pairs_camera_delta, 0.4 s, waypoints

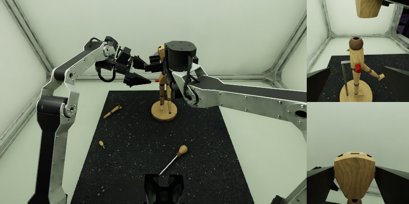R 44 -171 532, -13 -65 75, 99 -15 5, 57. L -18 -111 622, 95 25 19, -5 71 -70, 88. Camera 591, -3 -70 -71

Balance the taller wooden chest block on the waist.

R: position x=+2 y=+8 z=+26 rotation rx=+2.1 ry=-0.2 rz=+2.7 grip=-11 | L: rotation rx=-0.2 ry=-0.1 rz=+0.0 grip=+1
